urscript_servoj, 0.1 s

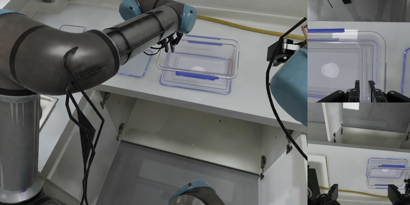R joints 44 -128 111 -95 -69 -41, 374 -280 418, 50 -1 -87, 2 100 0, 87. L joints 68 -55 76 -114 -99 -18, 703 36 118, -1 -16 -99, 6 99 -16, 19. Camera -14 -72 813, 54 15 -83, 17 -98 -7
servoj([0.7630, -2.2298, 1.9369, -1.6647, -1.2072, -0.7111]) # right
rq_move(0) # right
servoj([1.1849, -0.9681, 1.3313, -1.9841, -1.7201, -0.3204]) # left
rq_move(200) # left

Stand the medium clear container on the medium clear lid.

servoj([1.1834, -0.9553, 1.3356, -1.9952, -1.7191, -0.3227]) # left
rq_move(199) # left
